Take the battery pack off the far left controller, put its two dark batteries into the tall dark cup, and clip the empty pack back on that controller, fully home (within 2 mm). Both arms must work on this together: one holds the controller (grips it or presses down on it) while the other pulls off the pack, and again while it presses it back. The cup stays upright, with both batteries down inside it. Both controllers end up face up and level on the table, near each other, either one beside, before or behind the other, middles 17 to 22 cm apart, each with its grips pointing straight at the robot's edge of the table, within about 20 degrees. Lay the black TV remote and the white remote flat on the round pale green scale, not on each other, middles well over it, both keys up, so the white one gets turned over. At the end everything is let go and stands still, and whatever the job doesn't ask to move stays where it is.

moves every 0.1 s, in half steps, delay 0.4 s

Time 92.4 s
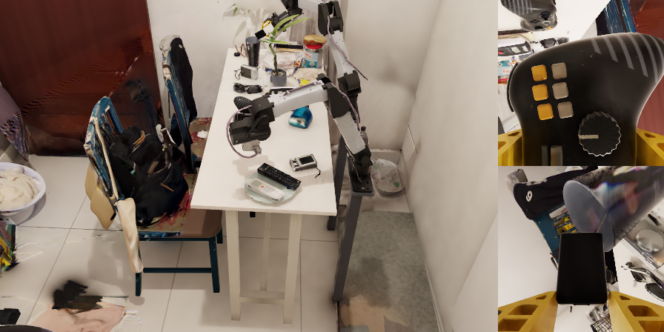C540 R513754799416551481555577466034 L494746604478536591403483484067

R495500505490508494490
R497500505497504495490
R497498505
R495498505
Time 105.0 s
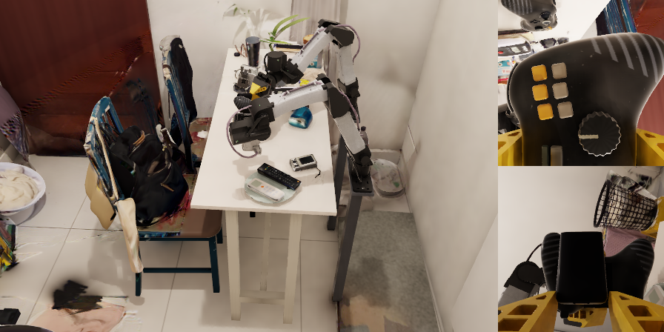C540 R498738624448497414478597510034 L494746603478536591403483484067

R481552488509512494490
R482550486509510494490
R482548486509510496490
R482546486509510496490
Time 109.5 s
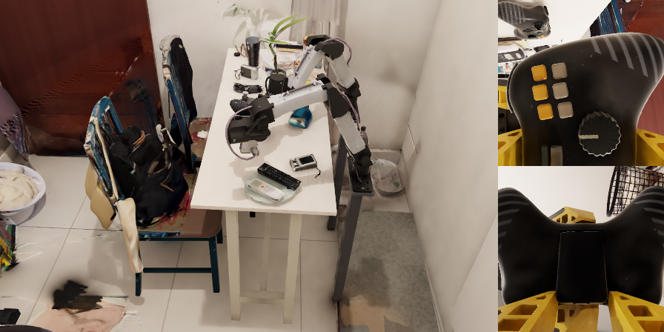C540 R498748607452488413484599495034 L491749602475540588403484480067

R544492467500476500490 L512480540509508502490
R544492467500476500490 L511480538509508502490
R544492467500476500490 L511480538509508502490
R547492462498478500490 L511480545509508502490
R548492458498480499490 L508478550509508502490
R549492456498480499490 L508478552509508502490
R554492450496480499490 L510478549509508502490
R558492443496480499490 L513478548509510502490
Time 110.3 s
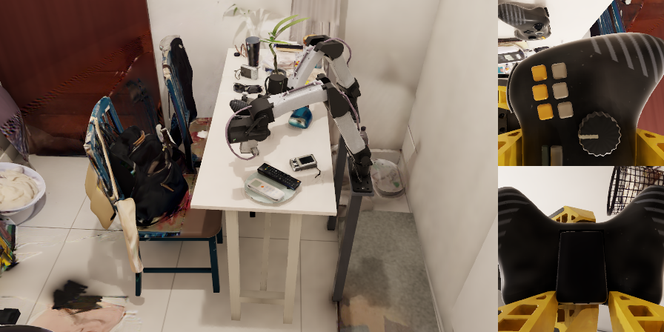C540 R498748607452488413485599494034 L491749602475540588403484480067

R560494443496478499490 L515478546509510502490
R560494443496476499490 L517480545509510502490
R561494445498476499490 L517478547509510502490
R561492445498474499490 L518478549509510502490
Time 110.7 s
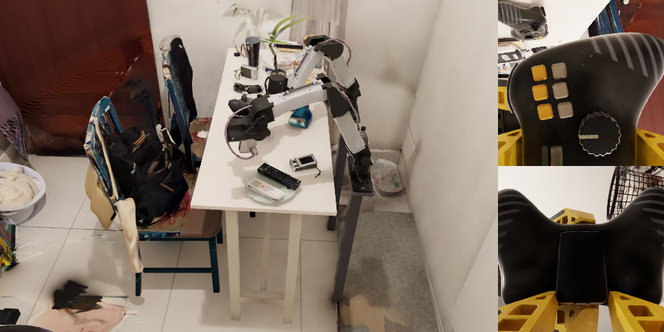C540 R497748607449487415485599494034 L489749603474540588404484479067

R561492445498474499490 L518478549511510502490
R563492444498474499490 L518478549511512502490
R563492444498474499490 L518478549511512502490
R563492444498474499490 L518478549509512502490
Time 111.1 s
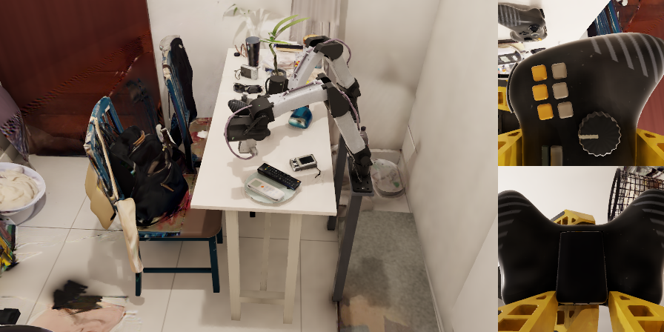C540 R496748607448486416485599494034 L489749603474541588404484479067

R561492446500468500490 L517478547509512502490
R559492447500462500490 L515478548509512502490
R560490449502456501490 L515478548509512504490
R558488449502452501490 L516476550509512504490
R558488449502456501490 L516476550511512504490
R558488451500462500490 L516476550511512504490
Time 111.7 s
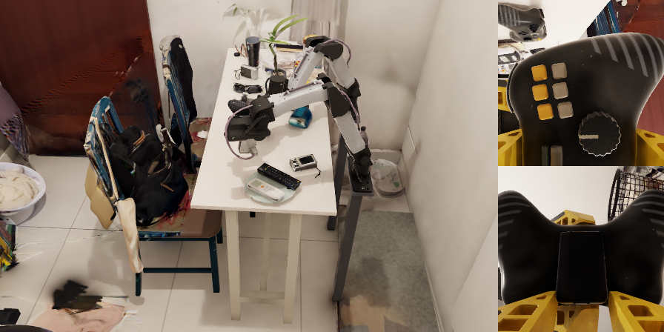C540 R496748607448486415485599493034 L489749602474541587404484478067

R558488451500466500490 L518476551511512504490
R558488451500468500490 L518476551511512504490
R558488451500468500490 L518476551511512502490
R558488451500468500490 L518476551511512502490
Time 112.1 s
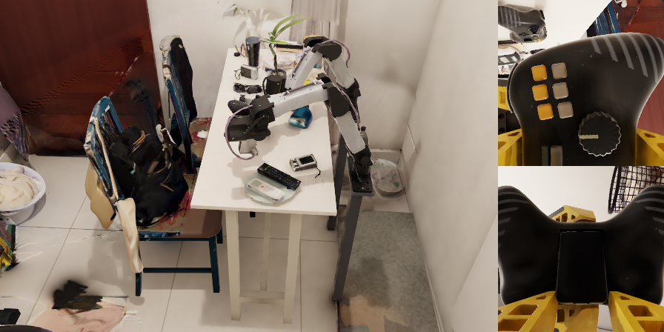C540 R496749607454487412485599493034 L489749602473541587404484478067

R558488451500468500490 L518476551511512504490
R558488451500468500490 L518476551511512504490
R554486460500476500490 L523476538511512504490
R553484471502482501490 L529476526511512504490
R548482485504492501490 L532476515510512506490
R538478505506504501490 L530476507510512506490
R527478520507510503490 L520476516510512508490
R514480525505516505490 L508478519509510510490
R506488523505514503490 L502486516508506508490
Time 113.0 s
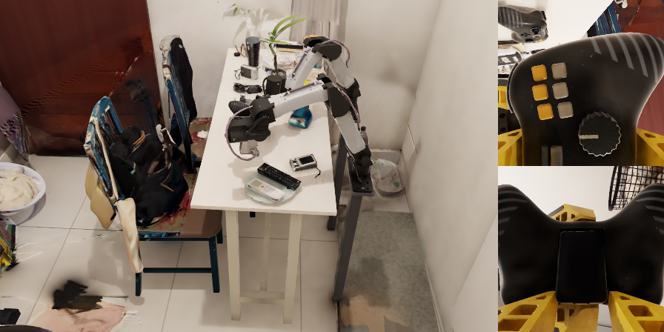C540 R498749605456488411486599493034 L491749601474541587403485478067

R503490522502510501490 L499488513508504506490
R502492518502508500514 L498490511507504504490
R502492518502508500512 L498492511505504505490
R502492518502508500509 L496492509505502505490
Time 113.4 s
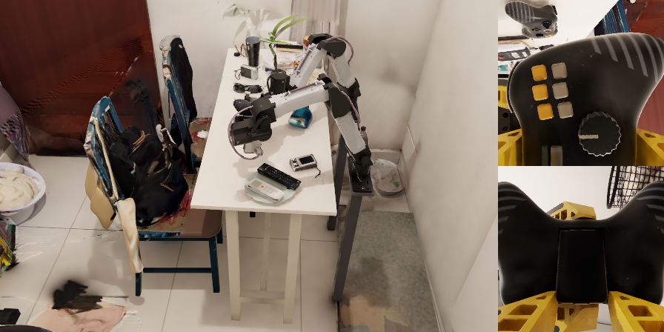C540 R502747606455489412485599496034 L494747601477540589403485482067

R506490515 L498492511505502503490
R505492511 L500492508
R506494507 L499496504
R505498503
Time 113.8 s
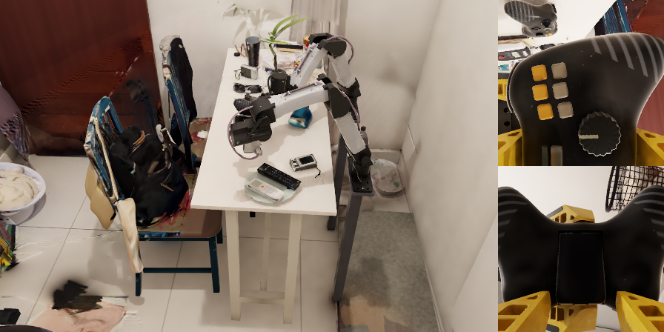C540 R501747607453490413484599497045 L494747602478539589403484483067

hold
R511504522500502500500
R521508544
R528506565498504500500
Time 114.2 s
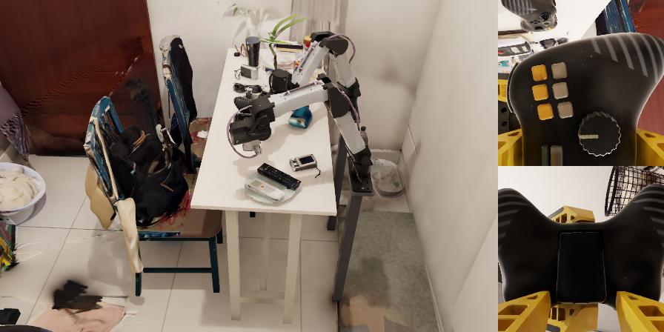C540 R502746608451490414484599497045 L494746603478536591403483483067

R525500578
R520498569498504500500
R520494567 L500502498497502503490
R521490571 L500504500496506507490
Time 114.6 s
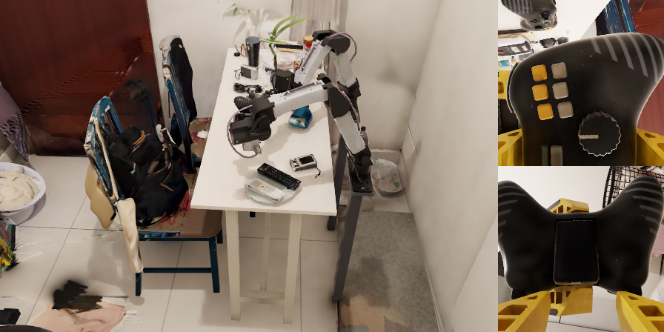C540 R505747613449491414485599498045 L494746603478536591403483483067

R519486580 L500504500493508512490
R515488556496494499500 L498506500493508512490
R519490553496492499500 L499508502490510517490
R522496560497490497500 L499510506486514520490
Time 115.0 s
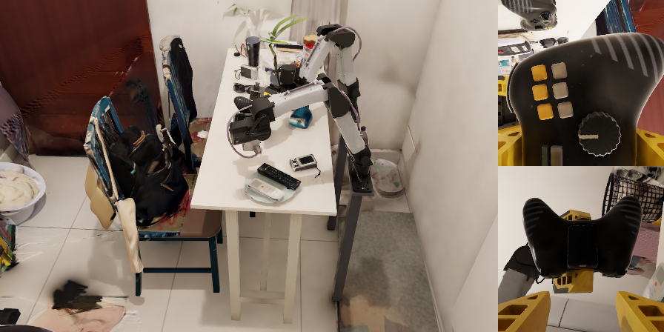C540 R508746626446491417484599499045 L494746603478536591403483484067

R522492577499492496500 L500512508485518524490
R518490551498492499500 L499510506488516519490
R518492541497490497500 L499514506486518526490
R519504539499490494500 L499516506481522533490
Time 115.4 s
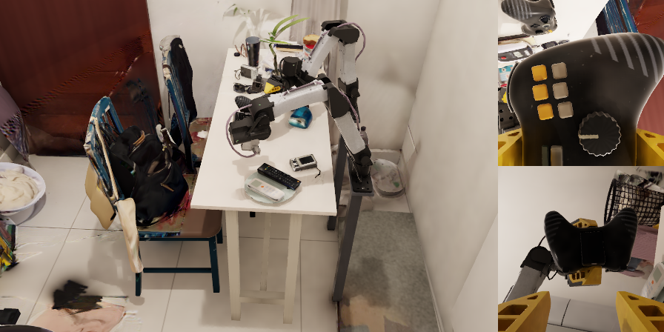C540 R510744638446489417483599498045 L494746603479538590404476488067

R514504532499492494500 L500516510476528538490
R510502514499492496500 L498516511475530541490
R506506501499492496500 L500518510475532543490
R504508499499494494500 L500522508475534543490
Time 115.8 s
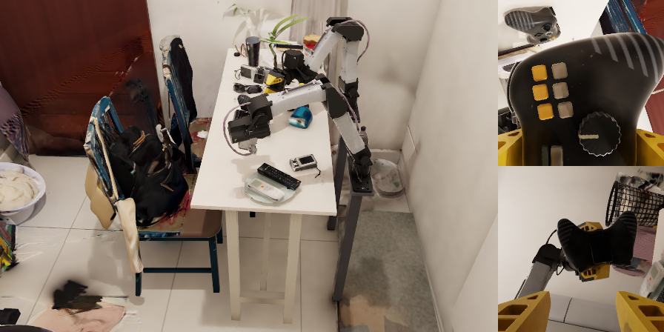C540 R512741647446489417483598498045 L495748605482541589406465497067

R500508502499496494500 L500522508475534543490
R500508502499498494500 L500522508475536543490
R500508502 L502520508477536542490
R500508500 L500520508477536542490
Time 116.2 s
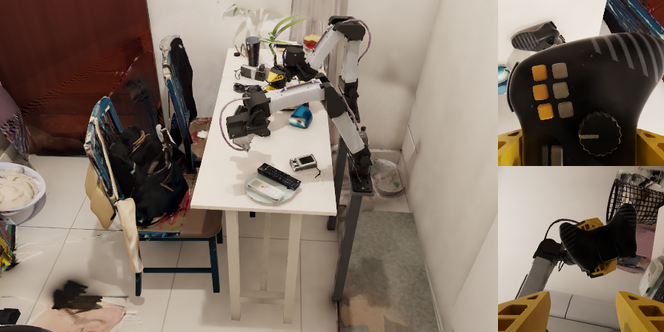C540 R513740649448488416482598497045 L495749607486548587416448515067

R498506500 L500522508477536542490
R498504500 L500520508477538542490
R498504500 L502520508477538540490
R498504500 L499520506479540542490
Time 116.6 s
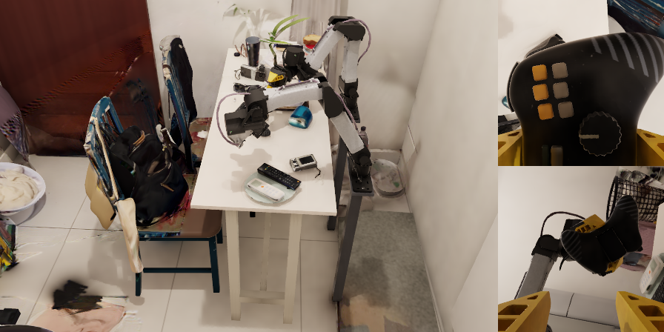C540 R514741649448489415484599497045 L495751609490554584431435533067

R498504500 L501522506479540540490
R498504500 L499522506479540542490
R498504500 L501522506479542540490
R498504500 L501522506479542540490
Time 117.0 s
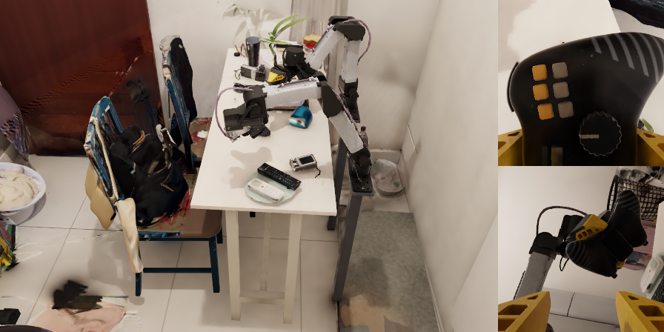C540 R514741649448489415484599496045 L495753611493560580452428550067

R498504500 L499522504479542540490
R498504500 L499522506480542538490
R498504499 L497522505480544538490
R498504499 L497522505481544540490
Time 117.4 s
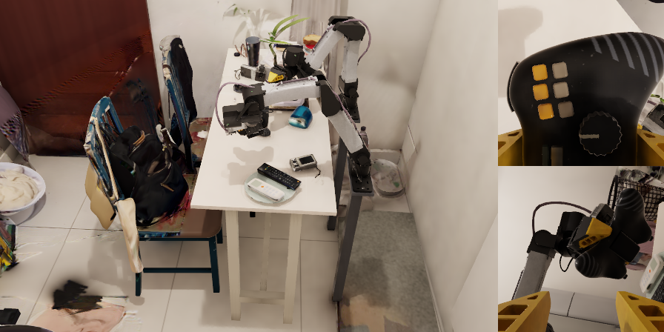C540 R514741649448489415484599496045 L496756613496565576476426563067

L499522504480544538490
L499522504480546538490
L497522505480546538490
L495522503481546540490
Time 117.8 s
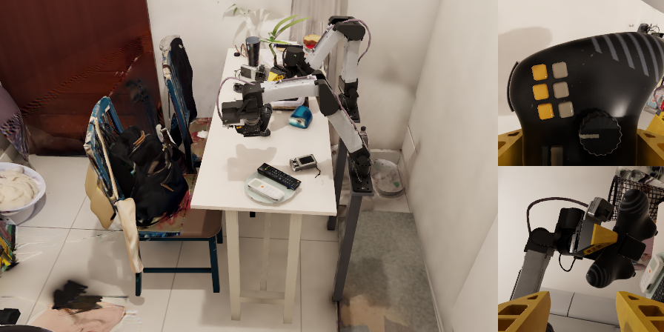C540 R514741649448489415484599497045 L496758615499570571502429570067

L495522503482546537490
L497522503482548537490
L497524503482548535490
L497524503482548535490
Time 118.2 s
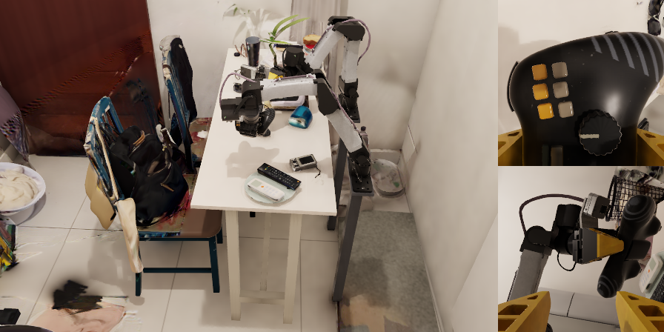C540 R514741649448489415485599497045 L497760617501575566528437572067

L494524501482548535490
L496526501481548533490
L496526501481550531490
L499528502481550531490
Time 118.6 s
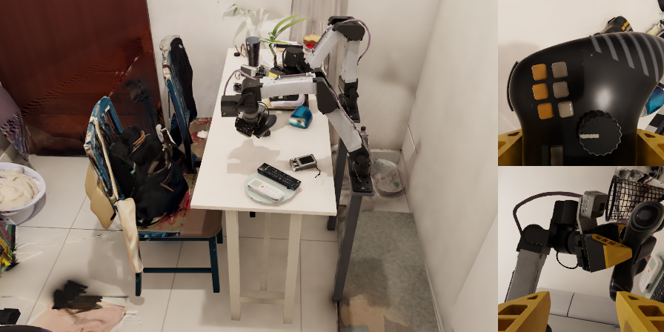C540 R513741649448489415485599497045 L497762618503580561553447567067

L497528503483550531490
L496526501483550531490
L500528500482552529490
L500530500482552527490
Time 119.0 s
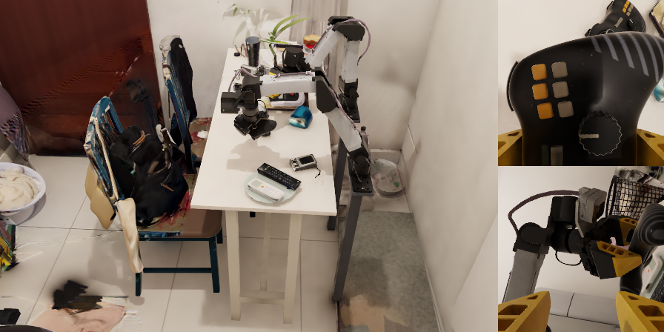C540 R513741649448489415485599497045 L497765620503584555574461555067

L500532500482552527490
L500534500481552525490
L502538500479552525490
L504542499479552523490
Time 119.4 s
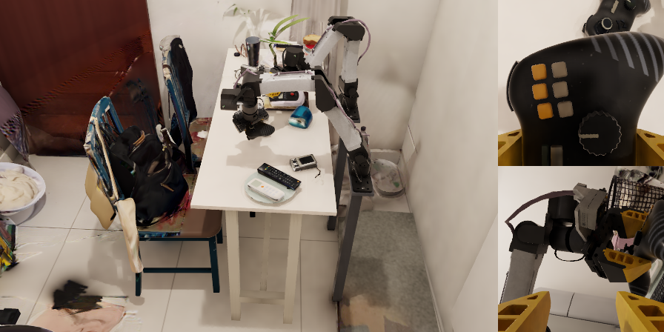C540 R513741649448489415485599497045 L497766622503587550589476538067

L505566497482546519490
L507588494483538514490
L510574489485526508490
L513572487486516503490
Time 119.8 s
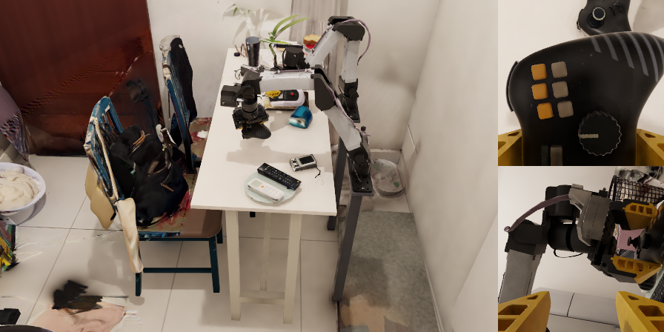C540 R513741649448489415485599497045 L496769624501590544598491516067

L508572490490510502490
L512562489492508500490
L514558489491506496490
L510558491491506498490
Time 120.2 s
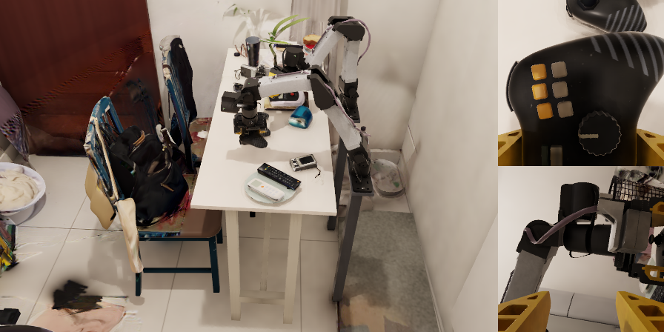C540 R513741649448489415485599497045 L496779625500591541600499502067

L510562489491504498490
L514560490491504496490
L514552490492504494490
L512544491493504496490
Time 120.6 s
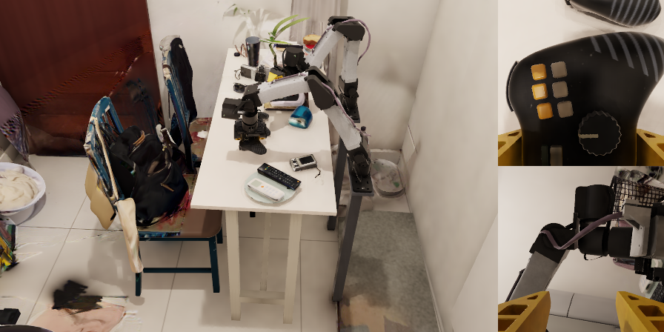C540 R513741649448489415485599497045 L495786624499592540600501501067

L510542491493504497490
L512538491493504497490
L512538491493504496490
L512538491493504496490
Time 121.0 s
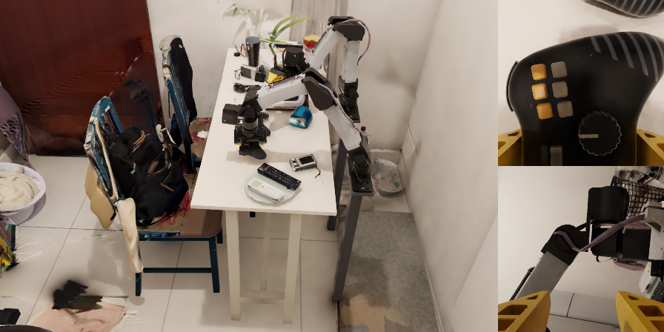C540 R513741649448489415485599497045 L496791624500592540600500500067

L510538491493504496490
L512532491493504496490
L512528491493504497490
L512524491493504497490
